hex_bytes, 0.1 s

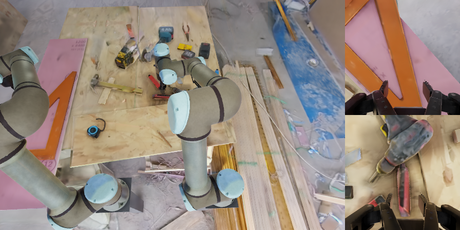R -51 960 722, 0 100 0, -8 0 -100, 52. L -799 867 614, 0 100 0, -77 0 64, 67. Camera 1036, 0 87 49, 100 0 0

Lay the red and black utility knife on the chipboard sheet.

8017F68B78008008006898008008008008008003E8
